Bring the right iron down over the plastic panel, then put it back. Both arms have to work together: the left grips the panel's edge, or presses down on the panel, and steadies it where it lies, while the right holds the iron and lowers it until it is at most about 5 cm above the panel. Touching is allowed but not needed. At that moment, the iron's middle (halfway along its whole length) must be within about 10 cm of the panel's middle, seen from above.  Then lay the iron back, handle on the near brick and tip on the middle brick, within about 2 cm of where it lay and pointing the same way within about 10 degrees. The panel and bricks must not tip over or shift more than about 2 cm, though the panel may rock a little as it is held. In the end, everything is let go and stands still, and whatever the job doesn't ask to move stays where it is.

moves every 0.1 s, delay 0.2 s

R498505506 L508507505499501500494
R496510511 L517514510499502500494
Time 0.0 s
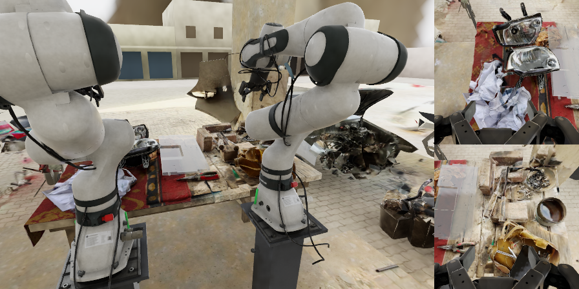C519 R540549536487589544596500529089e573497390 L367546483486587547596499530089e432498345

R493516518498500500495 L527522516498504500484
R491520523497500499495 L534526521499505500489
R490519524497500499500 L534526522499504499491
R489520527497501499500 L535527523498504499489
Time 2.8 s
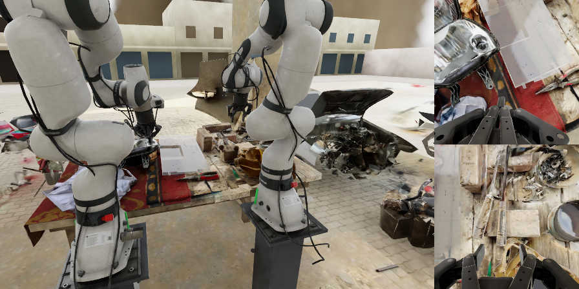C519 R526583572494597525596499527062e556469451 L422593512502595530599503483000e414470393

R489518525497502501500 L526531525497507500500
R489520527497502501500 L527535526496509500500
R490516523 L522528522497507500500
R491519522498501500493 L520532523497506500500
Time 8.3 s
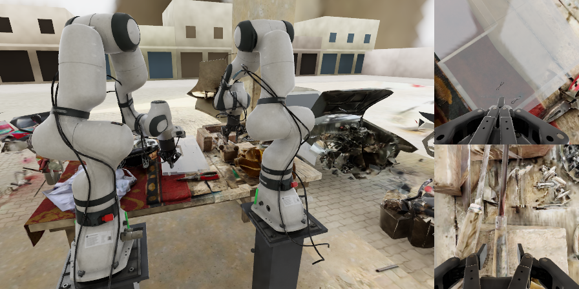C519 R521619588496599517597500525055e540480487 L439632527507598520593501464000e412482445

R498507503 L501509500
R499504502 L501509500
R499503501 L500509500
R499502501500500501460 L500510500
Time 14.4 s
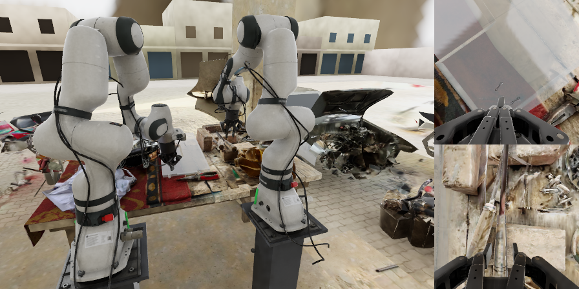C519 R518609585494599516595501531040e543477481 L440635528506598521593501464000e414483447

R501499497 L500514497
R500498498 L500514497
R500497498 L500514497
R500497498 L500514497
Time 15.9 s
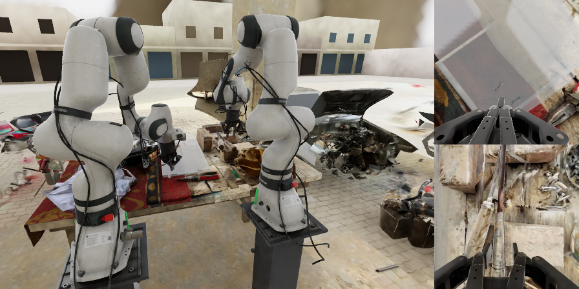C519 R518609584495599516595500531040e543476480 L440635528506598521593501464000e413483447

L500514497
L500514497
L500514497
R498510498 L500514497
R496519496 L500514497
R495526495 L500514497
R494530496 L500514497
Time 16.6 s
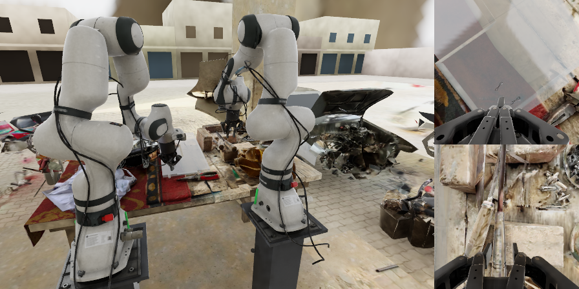C519 R519610584495598516595500531040e543477481 L440635528506598521593501464000e413483447

R494525499 L500514497
R494523502 L500514497
R494520505 L500514497
R494518505 L500514497
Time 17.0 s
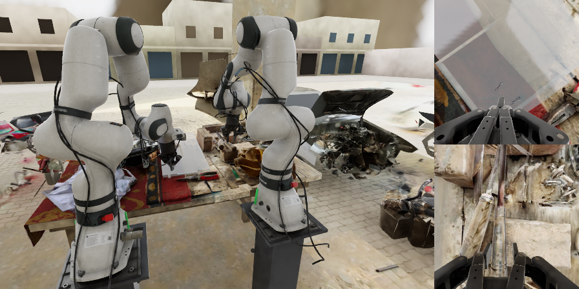C519 R519616582495599516595499531040e542478483 L440635528506598521593501464000e413483447

R494516508 L500514497
R494514510 L500514497
R493513512 L500514497
R494512513 L500514497
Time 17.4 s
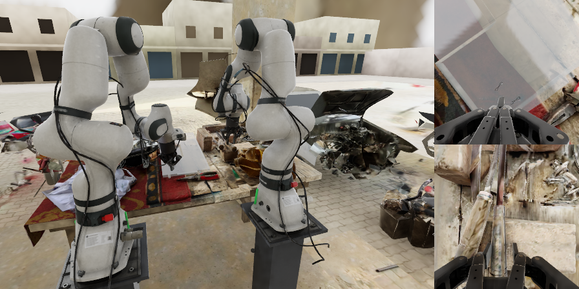C519 R519619582496599517595499532040e541479485 L440635528506598521593501464000e413483447

R494512515 L500514497
R495512516 L500514497
R495511515 L500514497
R495510514 L500514497
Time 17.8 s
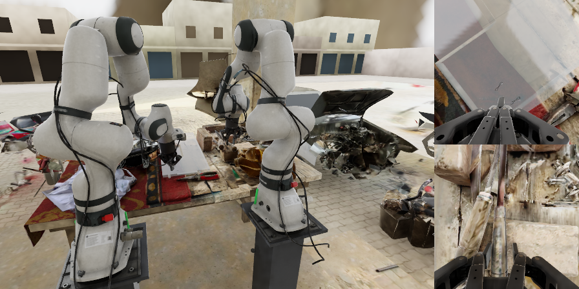C519 R518620583496599517595499532040e541479486 L440635528506598521593501464000e413483447

R496509512499501501460 L500514497
R496508511499501501460 L500514497
R496508510499501501463 L500514497
R496508510499501501470 L500514497
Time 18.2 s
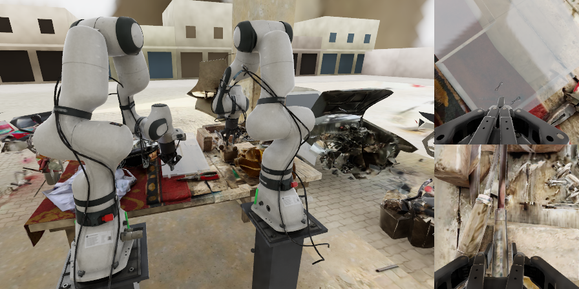C519 R518620584496599517595499532030e540480487 L440635528506598521593501464000e413483447

R496508510499501501470 L500514497
R496508510499501501470 L500514497
R496508510 L500514497
R496508510 L500514497
R496508510 L500514497
R496508510 L500514497
R496508510 L500514497
R496508510 L500514497
R496508510 L500514497
R496508510 L500514497
R496508510 L500514497
R496508510 L500514497
R496508510 L500514497
R496508510 L500514497
R500502504 L500514497
R503497499499501500490 L500514497
R506497499498503500490 L500514497
R509496499497505500490 L500514497
R512497498496506500490 L500514497
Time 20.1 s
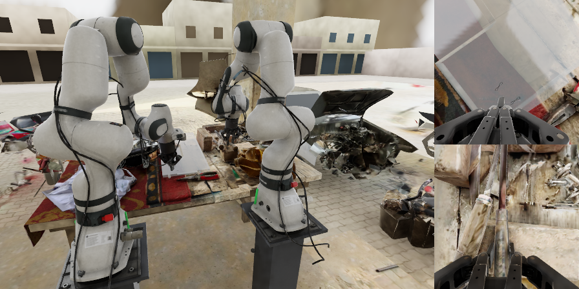C519 R518620584496599517595499531030e540480487 L440635528506598521593501464000e413483447

R513498498495506500490 L500514497
R511499498495505500490 L500514497
R509500498496504500490 L500514497
R507500499497502500518 L500514497
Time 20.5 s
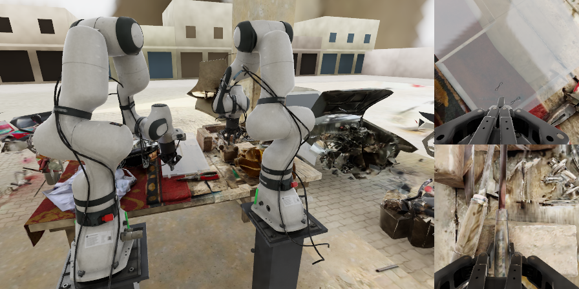C519 R520620584497599515596499527030e540480487 L440635528506598521593501464000e413483447

R506500499497502500518 L500514497
R506500499497502500518 L500514497
R505500498497501500511 L500514497
R502500498497501500500 L500514497
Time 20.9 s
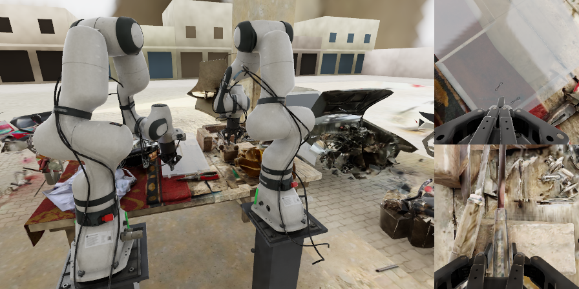C519 R521620584497599515597499525047e541480487 L440635528506598521593501464000e413483447

R501500497497500500500 L500514497
R501500497497500500500 L500514497
R501500497497500500500 L500514497
R501500497497500500500 L500514497
R501500497497500500500 L500514497
L500514497
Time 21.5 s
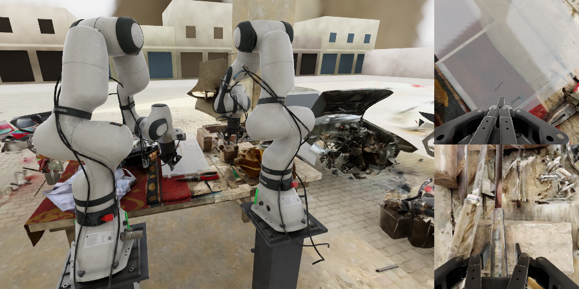C519 R521621584497599515597499525048e541480487 L440635528506598521593501464000e413483447

L500514497
R499500506500500501500 L500514497
R497501509 L500514497
R497503511501500501500 L500514497
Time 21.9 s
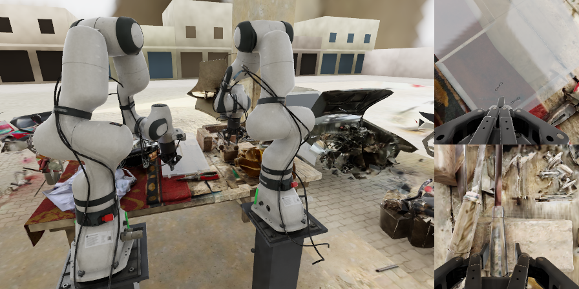C519 R521620583497599513597499525048e541480487 L440635528506598521593501464000e413483447

R497504510 L500514497
R497507510502500501500 L500514497
R497508511 L500514497
R497508512 L500514497
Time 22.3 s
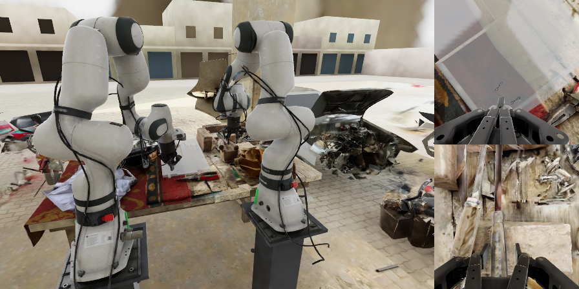C519 R521620585497599514597500524048e541480488 L440635528506598521593501464000e413483447

R497508511 L500514497
R497507510 L500514497
R498507508502499501460 L500514497
R498506506502499501460 L500514497
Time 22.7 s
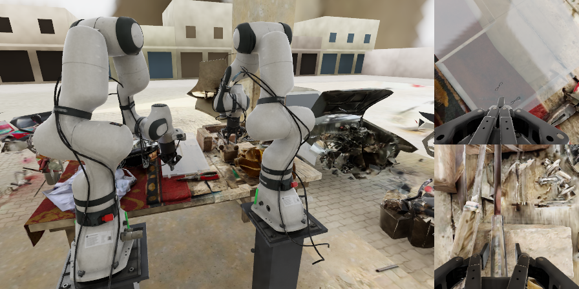C519 R521620587497599514597500524046e540481489 L440635528506598521593501464000e413483447

R498505506502499501460 L500514497
R498505505502499501466 L500514497
R499506505502499501471 L500514497
R499506505502499501471 L500514497
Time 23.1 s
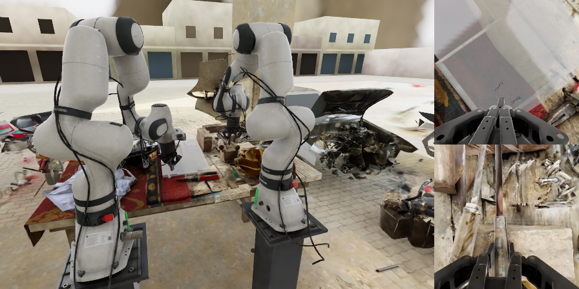C519 R520621587497599514597500524029e540481489 L440635528506598521593501464000e413483447

R499506505502499501471 L500514497
R499506505 L500514497
R499506505 L500514497
R499506505 L500514497
R499506505 L500514497
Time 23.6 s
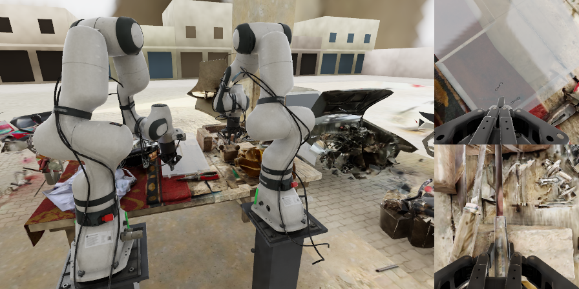C519 R520621587496599514597500524029e540481489 L440635528506598521593501464000e413483447

R499506505 L499514497
R499506505 L500514497
R499506505 L500514497
R499506505 L500514497
R499506505 L500514497
R499505505 L500514497
R499506505 L500514497
R499506505 L499514497
R499506505502499500514 L500514497
R499506505502499500513 L500514497
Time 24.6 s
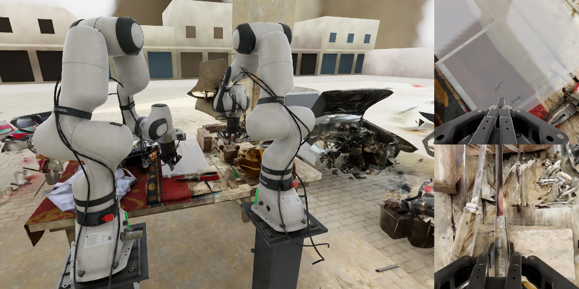C519 R520621587496599514597501524029e540481489 L440635528506598521593501464000e413483447

R499506505502499500513 L500514497
R498505504502499500506 L500514497
R498502504 L499514497
R498500503 L500514497
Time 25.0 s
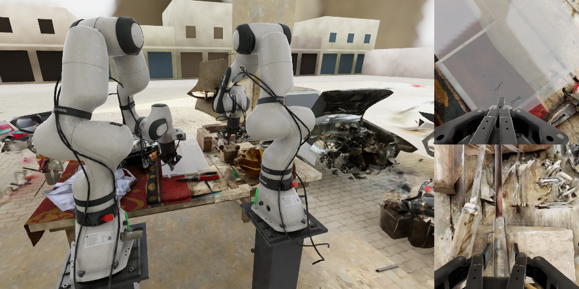C519 R521622588496599515597500524042e540482490 L440635528506598521593501464000e413483447

R498499502 L500514497
R498499502 L500514497
R498499501 L500514497
L499514497
L499514497
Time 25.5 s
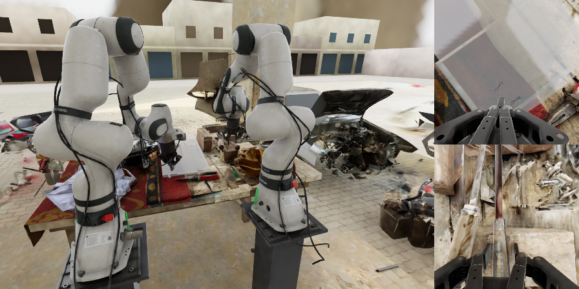C519 R520622588496599516597500524042e540482491 L440635528506598521593501464000e413483447

R499500501496499499500 L500514497
R499500502493498498500 L500514497
R499500501493498498500 L499514497
R500499501494499498500 L499514497
R501500499496499499500 L500514497
R502500498497499499500 L500514497
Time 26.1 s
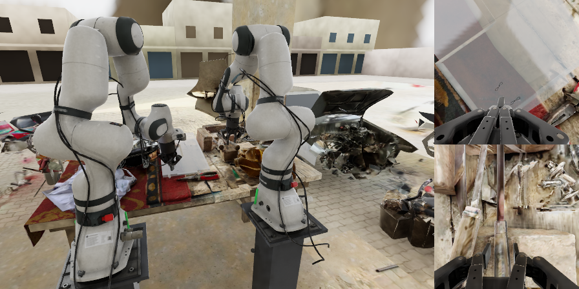C519 R520622589496599512597500525042e539483492 L440635528506598521593501464000e413483447

R502500497497499499500 L500514497
R501500496497500499500 L499514497
R500499496497500499500 L499514497
R500499496497500499500 L500514497
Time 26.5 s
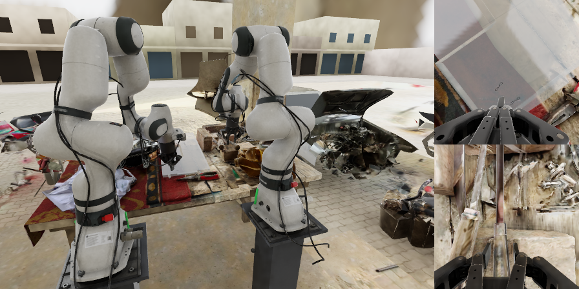C519 R520622590497599512597500526042e539483492 L440635528506598521593501464000e413483447

R500499496497500499500 L499514497
R501499496497500499500 L499514497
R501499496497500499500 L499514497
R501499497 L500514497
R501499497 L499514497
R501499497 L499514497
R501499498 L500514497
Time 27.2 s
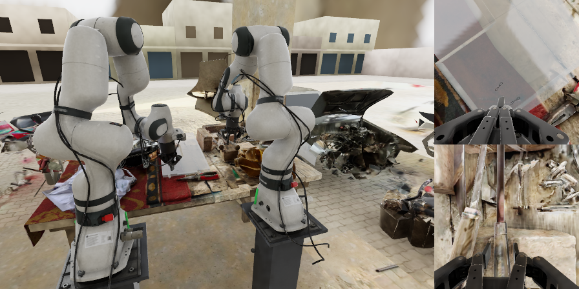C519 R520622589497599510597501526042e539483492 L440635528506598521593501464000e413483447

L499514497
L499514497
L500514497
L500514497
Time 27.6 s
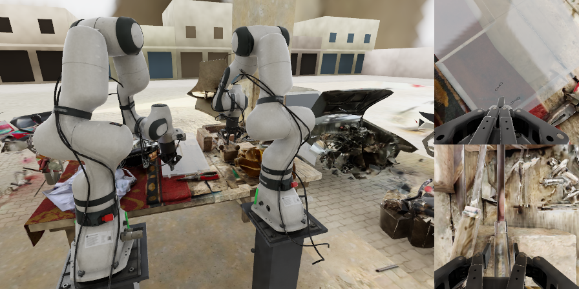C519 R520622589497600509597501526042e539483492 L440635528506598521593501464000e413483447

L499514497
R501500500500500500460 L499514497
R500500500500500500460 L499514497
R500500500500500500461 L499514497
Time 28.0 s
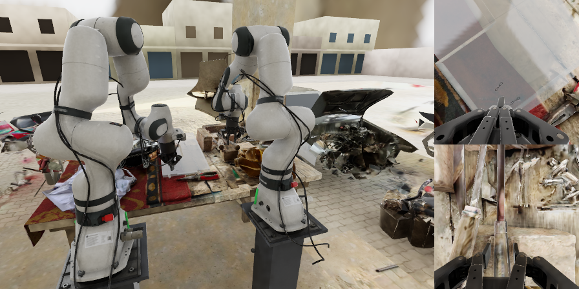C519 R520622589497600509596500526033e539483492 L440635528506598521593501464000e413483447

R500500500500500500472 L499514497
R500500500500500500472 L499514497
R500500500500500500472 L499514497
L499514497
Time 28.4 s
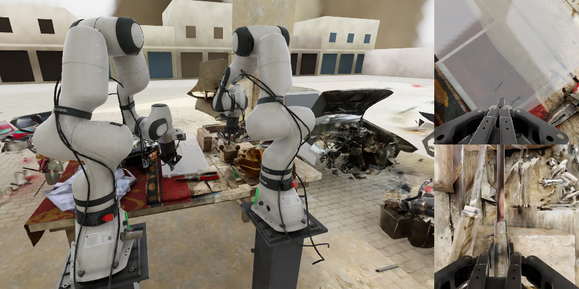C519 R520622589497600509596500527028e539483492 L440635528506598521593501464000e413483447

L499514497
L499514497
L499514497
R500491500 L499514497
R500482500 L499514497
R497465499501499500490 L499514497
R494449498501497501490 L499514497
R478441493503493503490 L499514497
R463438487504490505490 L500514497
R452453482504487505490 L499514497
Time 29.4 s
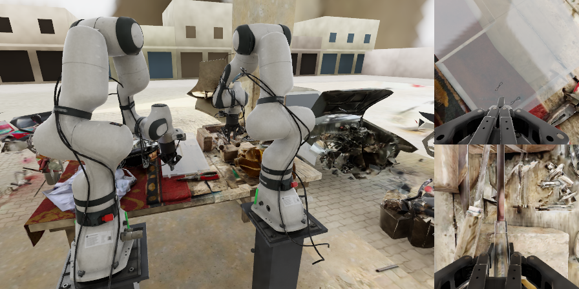C519 R518612589497600508596501529028e540480487 L440635528506598521593501464000e413483447

R449469479503485505490 L499514497
R451483477503485505490 L500514497
R452492476503485505490 L500514497
R452495477503486506490 L499514497
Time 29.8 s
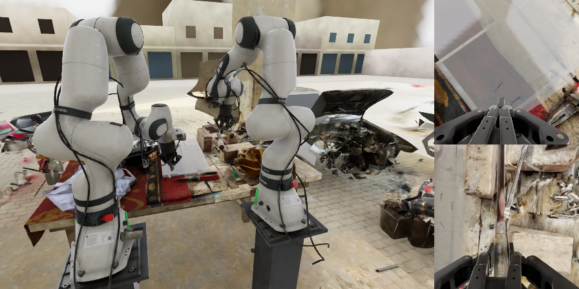C519 R505603586493599510592502540028e541477482 L440635528506598521593501464000e413483447

R452495479504486507490 L499514497
R451493481505486508490 L500514497
R451493483505486508490 L499514497
R451493484506487508490 L499514497
